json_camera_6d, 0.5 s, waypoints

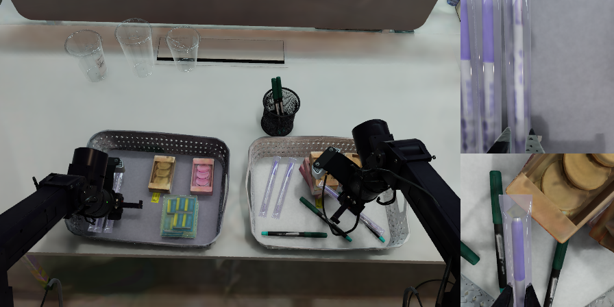R 246 101 844, -11 39 91, 69 -63 35, 8. L -270 124 903, 1 24 97, 100 6 -2, 15. Camera 870, 1 -49 -87
{"right": {"position": [0.246, 0.101, 0.844], "rotation": [-0.715, -0.669, 0.203, 0.691, -0.631, 0.352], "gripper": 0.008}, "left": {"position": [-0.270, 0.124, 0.903], "rotation": [0.065, -0.970, 0.236, 0.998, 0.061, -0.024], "gripper": 0.015}}

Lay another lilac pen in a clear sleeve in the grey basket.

{"right": {"position": [0.243, 0.098, 0.826], "rotation": [-0.710, -0.669, 0.220, 0.696, -0.622, 0.359], "gripper": 0.002}, "left": {"position": [-0.270, 0.124, 0.903], "rotation": [0.065, -0.970, 0.236, 0.998, 0.061, -0.024], "gripper": 0.014}}
